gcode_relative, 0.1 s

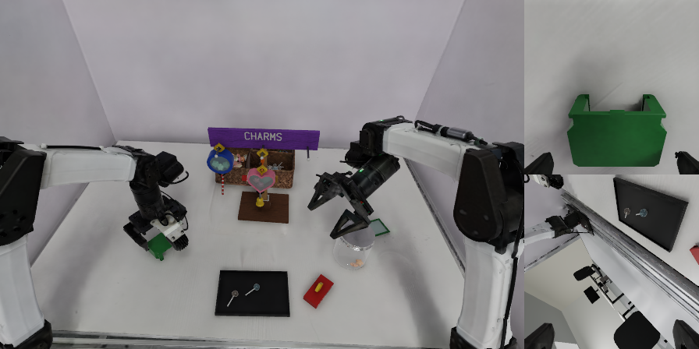R 252 -150 197, -49 73 -48, -15 -61 -77, 89. L 309 247 50, 1 0 -100, -77 64 -1, 92. Camera -163 -11 691, 75 0 -67, 2 -100 2

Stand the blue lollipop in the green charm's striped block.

T2 G91 G1 X-0.1 Y0.3 Z-1.8 A0.0 B0.0 C0.0 S92.6
